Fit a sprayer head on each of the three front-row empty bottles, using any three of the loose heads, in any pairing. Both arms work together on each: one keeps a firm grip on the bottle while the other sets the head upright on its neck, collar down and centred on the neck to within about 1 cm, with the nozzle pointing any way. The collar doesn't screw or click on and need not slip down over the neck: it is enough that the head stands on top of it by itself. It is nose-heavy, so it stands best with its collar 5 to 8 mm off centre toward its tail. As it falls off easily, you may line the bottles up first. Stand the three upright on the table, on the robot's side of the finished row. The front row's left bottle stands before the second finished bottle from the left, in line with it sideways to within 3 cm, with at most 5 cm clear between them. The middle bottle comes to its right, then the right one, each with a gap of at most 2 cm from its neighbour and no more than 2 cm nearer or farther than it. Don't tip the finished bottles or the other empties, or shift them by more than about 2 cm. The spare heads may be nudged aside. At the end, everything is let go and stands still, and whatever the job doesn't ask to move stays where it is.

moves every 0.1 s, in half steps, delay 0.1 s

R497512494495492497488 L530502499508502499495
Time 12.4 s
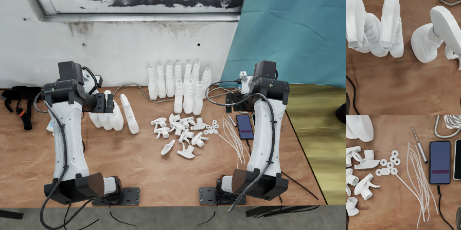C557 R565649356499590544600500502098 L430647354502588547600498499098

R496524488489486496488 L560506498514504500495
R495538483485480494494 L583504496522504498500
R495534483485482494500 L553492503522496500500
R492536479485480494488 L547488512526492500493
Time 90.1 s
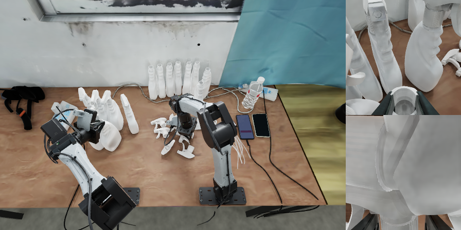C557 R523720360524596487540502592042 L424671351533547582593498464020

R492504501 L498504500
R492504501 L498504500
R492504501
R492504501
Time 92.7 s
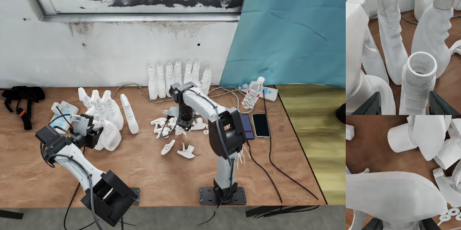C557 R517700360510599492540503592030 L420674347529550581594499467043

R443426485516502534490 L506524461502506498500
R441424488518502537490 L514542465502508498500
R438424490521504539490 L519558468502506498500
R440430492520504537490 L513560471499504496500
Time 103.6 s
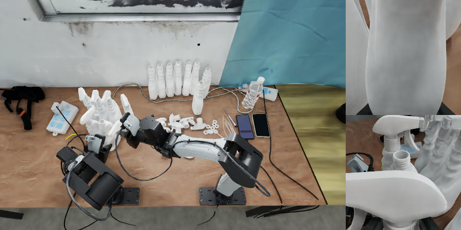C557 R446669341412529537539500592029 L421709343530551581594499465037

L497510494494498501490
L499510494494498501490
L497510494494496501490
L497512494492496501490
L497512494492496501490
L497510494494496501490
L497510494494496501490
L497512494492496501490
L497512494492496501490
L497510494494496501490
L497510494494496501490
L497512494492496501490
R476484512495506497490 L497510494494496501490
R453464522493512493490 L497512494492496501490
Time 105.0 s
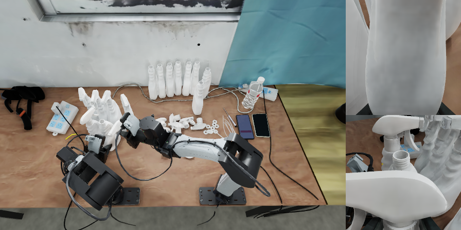C557 R446669341412529537539500592029 L421709343530551581594499465037

R432454532490516491490 L497510494492496501490
R433476536487520484490 L497510494494496501490
R440518539484520476490 L497510494494496501490
R442542540481518473490 L497510494494496501490
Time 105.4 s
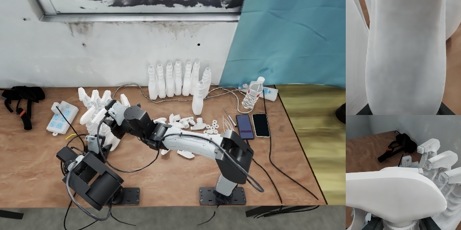C557 R433652345413524543544502590029 L421709343530551581594499465037

R444560542484512474490 L497512494494496501490
R444566544488508478490 L499512494494496501490
R465580530491506481490 L499510496494498501490
R481590521491504485490 L499510496494498501490
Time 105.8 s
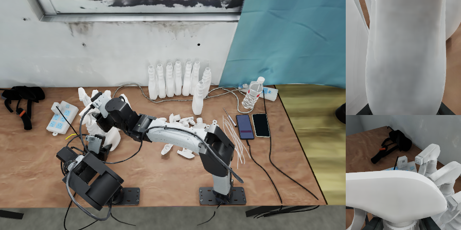C557 R424652351416530546549504587029 L421709343530551581594499465037

R498594511494502487490 L499510496494498501490
R501592508494502489490 L499510496494498501490
R501594508496502490490 L499510496494498501490
R499590508497502492490 L499510496494498501490
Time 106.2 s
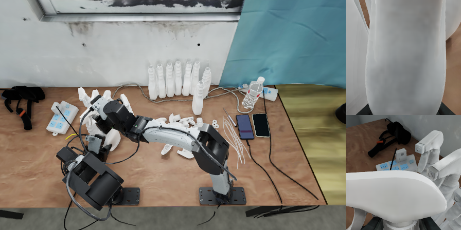C557 R422659352418534546550503587029 L421709343530551581594499465037

R503578506 L499510496494498501490
R506566501500502498490 L499510496494498501490
R510552498503502504490 L497510496494496501490
R513544494505502507490 L497508496494496501490
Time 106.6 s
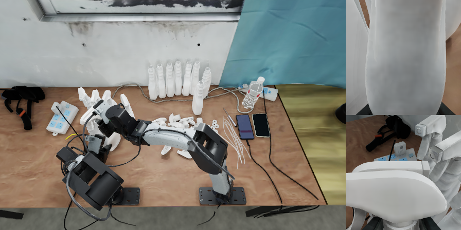C557 R422666352418534546550503586029 L421709343530551581594499465037

R514530489508500513490 L497508496
R516522489509500515490 L497508496
R516518489511500516490 L497508496
R514514489513500520490 L497508496
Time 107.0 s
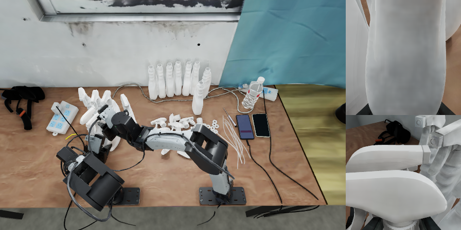C557 R423670351416526548550504586029 L421709343529551580594499466037

R512516490516500524490 L499508496
R509518490518500525490 L499508496
R503524493516500522490 L497510496
R497530496515498520490 L497510496495496497490
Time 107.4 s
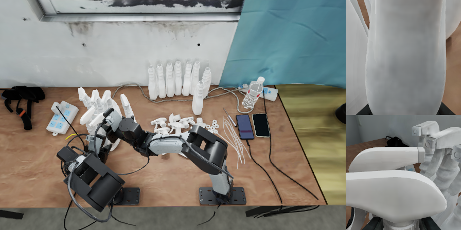C557 R425670351414512550551505586029 L422709343530552580594501465037

R498532498512498512490 L497510496495496497490
R498534500509498507490 L497510496495498497490
R498534502506498501490 L499508496
R499536504 L499508496
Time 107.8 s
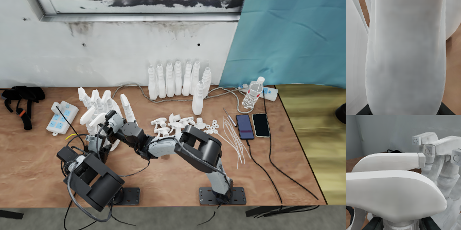C557 R424669351414501551551505586029 L421709343529552580594500466037

R503526506501498494490 L499508496
R505514507500498490490 L499508496
R505514505500498490490 L499508496
R505516503500498490490 L499508496
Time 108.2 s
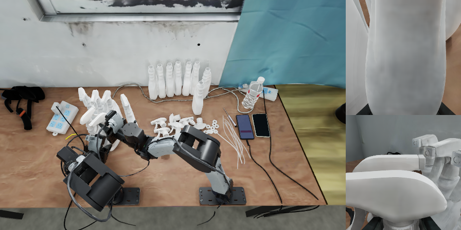C557 R424669351414499551550505586029 L421709343530552580594500466037

R505512503500498490490 L499508496
R505510503501498492490 L499508496
R505508503501498492490 L499508496
R505508503501498492490 L499508496
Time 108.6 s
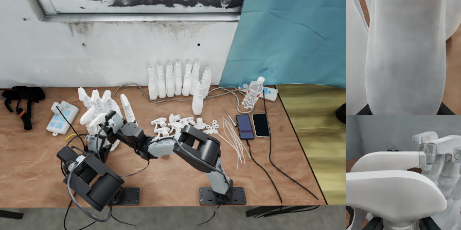C557 R424670351414501550550505586029 L421709343530552580594500466037

R505508503501498494490 L499508496
R505508503501498494490 L499508496
R505508503501498494490 L499508496
R505508503501498494490 L499508496
R505508503501498494490 L499508496
R505508503501498494490 L499508496
R505508503501498494490 L499508496
R505508503501498494490 L499508496
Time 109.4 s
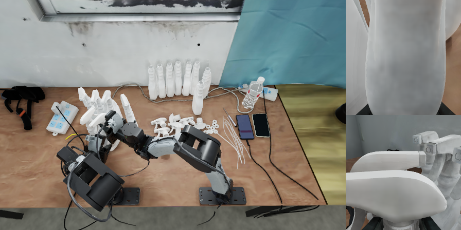C557 R424670351414501550550505586029 L421709343530552580594500466037

R505508503 L499508496
R505508503 L499508496
R505508503 L499508496
R505508503 L499508496
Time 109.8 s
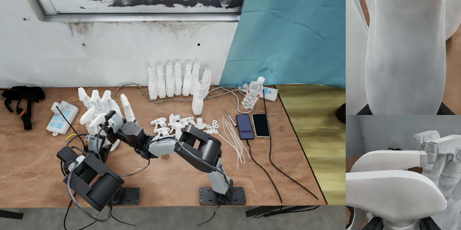C557 R424670351413502549549503587029 L421709343530552580594500466037

R503508504 L499508496
R502508502 L499508496
R502508502 L499508496
R502508502 L499508496
R502508502 L499508496
R502506502 L499508496
R502506502 L499508496
R502504502500502498514 L499508496
R502502502 L499508496
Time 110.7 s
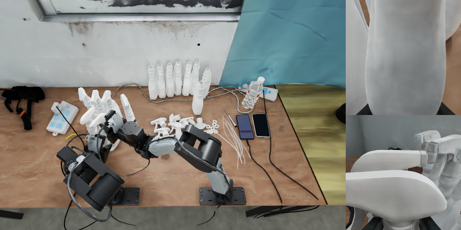C557 R424670351413502549549503587029 L421709343530552580594500466037

R502500502500502498511 L499508496
R502492502 L499508496
R519484493 L499508496
R535476482 L499508496
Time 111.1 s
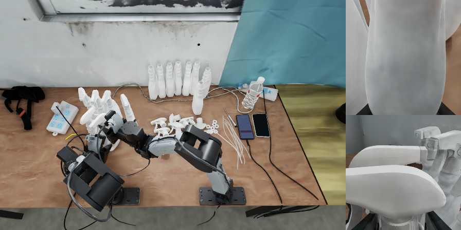C557 R424671351413504549549503587042 L421709343530552580594500466037

R560476470 L499506496496498499506
R571478464 L499506496
R559486468 L499504496
R563492475496504501500 L499504496496498499514
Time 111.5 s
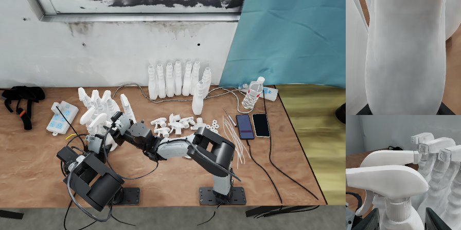C557 R434667347413504549549503587042 L421709343529552580594500466037

R570498480493508497500 L499502496
R578506481491510493500
R584508492487514492500 L505484503505502495500
R587516500482516489500 L505476507512504496500
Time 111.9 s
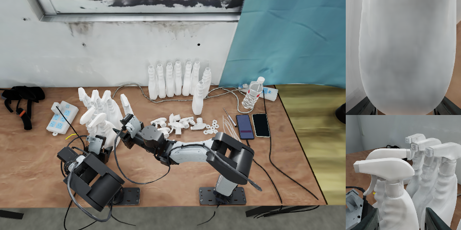C557 R445664343414505551551503586042 L420713341526558577595499469050

R592526505477518486500 L506472511513504496500
R563532504482514487500 L504470513516506497500
R563536502480512487500 L500468502516506497500
R567544501479514485500 L497466492516506497500
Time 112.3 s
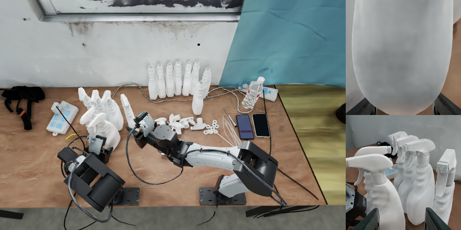C557 R459661343418511556557506582042 L421713340526559576595498469050

R587544500477516482500 L495464485516506497500
R563532500482512487500 L497460496518508499500
R563532500480512487500 L503454493520510499500
R569544499477514484500 L506450485522510496500
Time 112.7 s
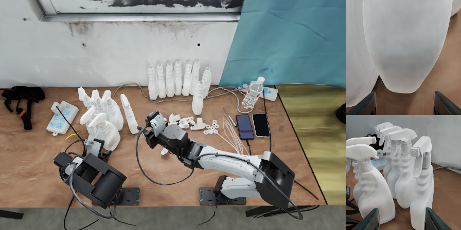C557 R470661343422518560562508578042 L419714336525562575596497471050

R587546498475516482500 L504444477524510496500
R562538498479512485500 L508448488524510496500
R562542498479510485500 L536448498524512496500
R566550495475510482500 L559446502524510496500
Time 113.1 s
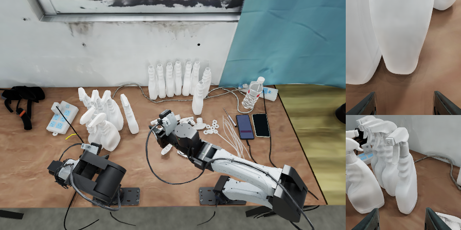C557 R482662343428525565568510572042 L418712330525562574595497470050

R582544494475512482500 L573444500526506496500
R559536490480508487500 L561454504523504492500
R557538488477506486500 L569456513520504487500
R561542490475506484500 L577454524520506485500
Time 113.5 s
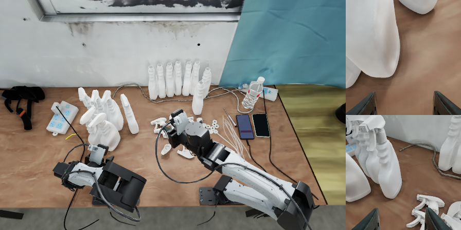C557 R494663344434532568574511567042 L425709328523562575595504468050

R580534493473510484500 L590452528520504485500
R553520491480506489500 L565456524517498481500
R551514487482504489500 L562462528510496476500
R557514488480502489500 L565466536504496473500
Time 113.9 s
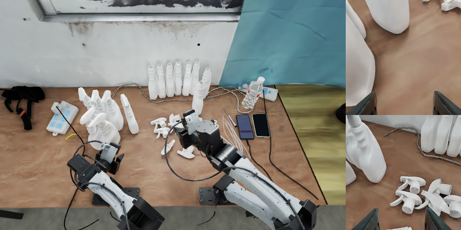C557 R507667343442543569580512559042 L438705330527558576592508461050

R576514491480508487500 L579460546509502480500
R551508489484502490500 L545460541509492480500
R544510485484498490500 L534460547507484481500
R552510485482498489500 L539454554508484485500
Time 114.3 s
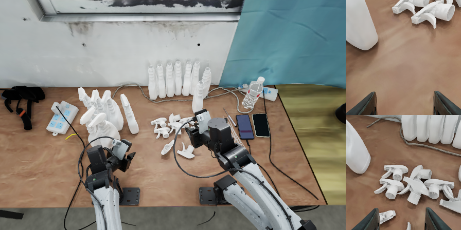C557 R519667343450550570585512552042 L450704333536559573589503454050

R573512490480504487500 L568448557512496488500
R547506488484498490500 L543450554514490487500
R540508483485494492500 L540442560518486487500
R546512482481494493500 L552432566522488486500
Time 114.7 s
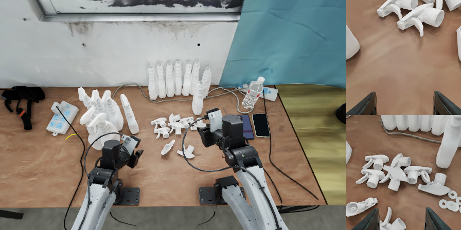C557 R531668343458558570589511544042 L459705336536563569588501453050

R567510489480500491500 L582428565522500486500
R541508491483494493500 L563422560524498484500
R535510488483490495500 L566408568529492479500
R542510487483492495500 L577406570529490477500
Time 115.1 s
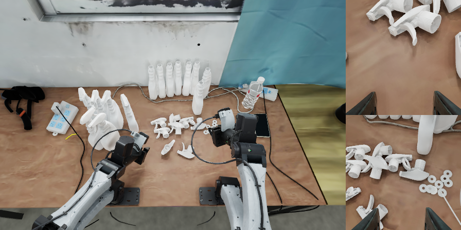C557 R543669343466565568592509537042 L466706340534566567588503453050

R567508491481500493500 L601410570525494478500
R541506491485494494500 L577422560521494478500
R537508492485492496500 L577420562522486476500
R543508491485494496500 L585422561522482474500
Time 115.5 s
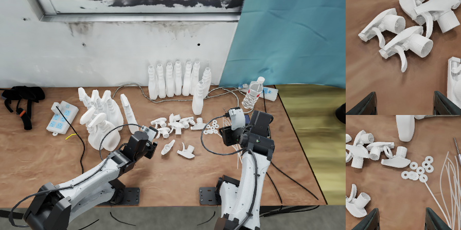C557 R554670342474572564595507531042 L476704346530565569589506455050

R568504493483500495500 L606424563520480474500
R544504497485496496500 L582434555516484475500
R542506495486496498500 L578436554516478475500
R550508496485498496500 L584436555516474473500
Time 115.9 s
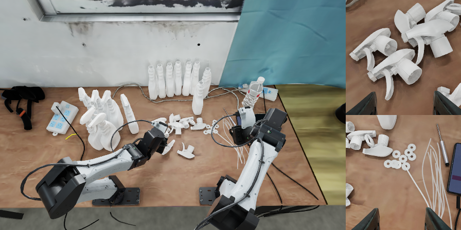C557 R565670342480577560596505526042 L486702351525564572592508461050

R572504494485504494500 L605444557512472476500
R550506498487500496500 L581450545510478476500
R552510495485502494500 L576452544510474476500
R558510494483504495500 L576460542507472479500
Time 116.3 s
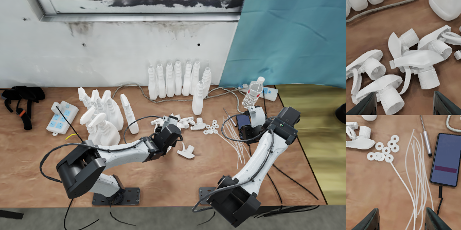C557 R575671341485582556597503522042 L497698358516560578596507474050

R580508495481508493500 L595468547503470483500
R558510496483506497500 L572474533501478484500
R526512496488500500500 L566478532502476486500
R501510496492496501500 L566482532500474488500
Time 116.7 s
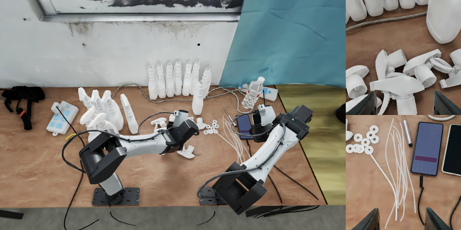C557 R586671341492586551599499517042 L508695364507558581599505487050

R496506499494496503500 L588484540498472488500
R496506499495498505500 L567486527498480488500
R496506501495498505500 L561490522498478490500
R494506501495498505500 L561492524497474492500
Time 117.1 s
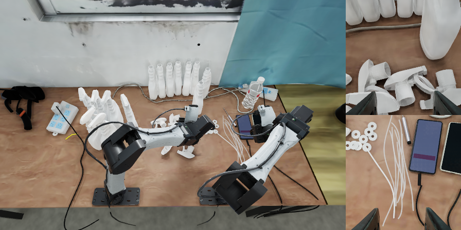C557 R587672340492586550598498518042 L519694370498558582600504500050

R494506501495498505500 L583492535496470490500
R494504501495498507500 L560496520497478492500
R496504501497498507500 L544506523495478495500
R496504501497498507500 L535512529493480497500
